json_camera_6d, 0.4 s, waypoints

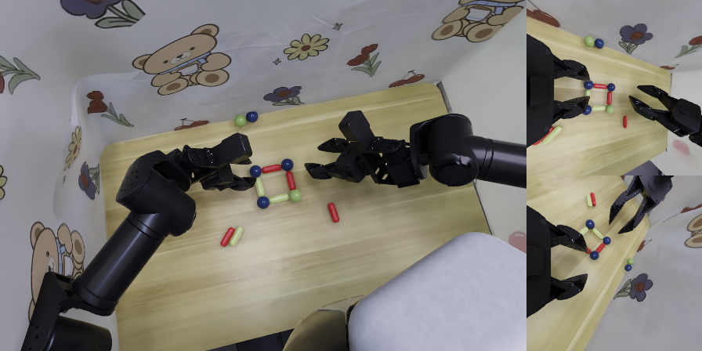R 128 -47 897, -56 -11 82, 60 -73 31, 55. L -32 -12 889, 54 2 84, 29 93 -21, 37. Camera 956, 0 -22 -98
{"right": {"position": [0.128, -0.047, 0.897], "rotation": [-0.569, -0.671, -0.475, 0.604, -0.733, 0.312], "gripper": 0.055}, "left": {"position": [-0.032, -0.012, 0.889], "rotation": [0.789, -0.357, -0.501, 0.291, 0.934, -0.208], "gripper": 0.037}}

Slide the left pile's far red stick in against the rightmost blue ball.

{"right": {"position": [0.127, -0.048, 0.896], "rotation": [-0.568, -0.670, -0.477, 0.603, -0.734, 0.312], "gripper": 0.056}, "left": {"position": [-0.033, -0.014, 0.888], "rotation": [0.789, -0.357, -0.501, 0.293, 0.934, -0.204], "gripper": 0.038}}
